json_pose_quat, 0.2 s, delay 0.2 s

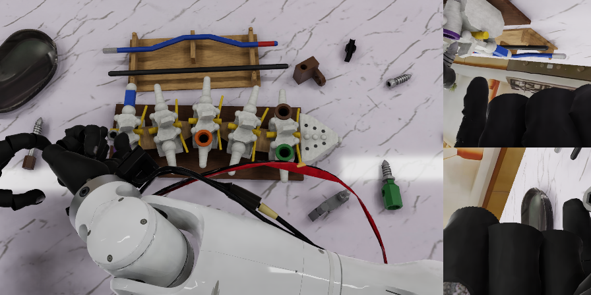R 388 174 125, 72 -27 -64, -36 -93 -1, 14, tips -11 -132 204, -4 -147 195, -24 -125 103, -9 -127 94, 10 -120 89. L 340 283 110, 2 -79 -61, 98 -12 18, 54, tips -23 125 203, -12 187 196, -15 136 94, 0 136 82, 16 127 79. Camera 151 -2 700, 35 2 -93, 0 -100 -2
{"right": {"position": [0.388, 0.174, 0.125], "rotation": [0.072, 0.890, -0.168, 0.418], "gripper": 0.014, "thumb": [-0.011, -0.132, 0.204], "index": [-0.004, -0.147, 0.195], "middle": [-0.024, -0.125, 0.103], "ring": [-0.009, -0.127, 0.094], "little": [0.010, -0.120, 0.089]}, "left": {"position": [0.340, 0.283, 0.110], "rotation": [0.350, 0.698, 0.563, -0.271], "gripper": 0.054, "thumb": [-0.023, 0.125, 0.203], "index": [-0.012, 0.187, 0.196], "middle": [-0.015, 0.136, 0.094], "ring": [0.000, 0.136, 0.082], "little": [0.016, 0.127, 0.079]}}

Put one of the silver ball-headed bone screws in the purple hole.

{"right": {"position": [0.386, 0.173, 0.123], "rotation": [0.148, 0.891, -0.141, 0.404], "gripper": 0.000, "thumb": [-0.012, -0.132, 0.204]}, "left": {"position": [0.339, 0.283, 0.109], "rotation": [0.349, 0.699, 0.562, -0.271], "gripper": 0.056}}
